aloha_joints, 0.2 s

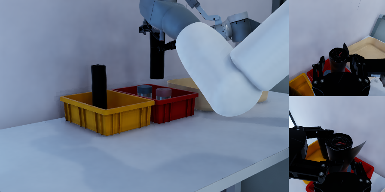R joints 45 6 -33 -73 23 32 11, 663 60 212, 73 62 -27, 65 -76 0, 50. L joints -43 23 25 -87 -32 36 -19, 649 72 269, 76 -61 -23, -63 -78 0, 72. Camera -151 797 290, 75 -63 -20, -64 -77 0
[-0.750, 0.394, 0.433, -1.516, -0.560, 0.637, -0.329, 0.99, 0.788, 0.096, -0.572, -1.283, 0.397, 0.563, 0.194, 0.69]

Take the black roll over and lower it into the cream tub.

[-0.676, 0.467, 0.374, -1.643, -0.599, 0.685, -0.332, 1.00, 0.788, 0.096, -0.572, -1.283, 0.397, 0.563, 0.194, 0.13]
